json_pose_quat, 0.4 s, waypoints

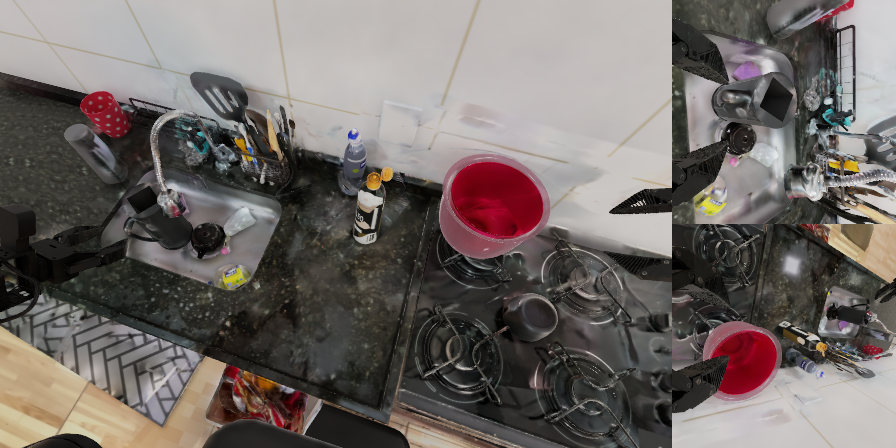R 494 -301 367, 20 65 -73, 96 3 28, 59. L 332 590 105, 76 -8 -64, -9 -100 2, 69. Camera 163 8 815, 44 14 -89, 31 -95 0
{"right": {"position": [0.494, -0.301, 0.367], "rotation": [0.151, -0.611, -0.701, -0.335], "gripper": 0.059}, "left": {"position": [0.332, 0.590, 0.105], "rotation": [0.028, 0.905, -0.035, 0.423], "gripper": 0.069}}

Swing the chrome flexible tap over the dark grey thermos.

{"right": {"rotation": [0.151, -0.612, -0.701, -0.334], "gripper": 0.060}, "left": {"position": [0.352, 0.525, 0.169], "rotation": [0.009, 0.850, -0.010, 0.526], "gripper": 0.070}}
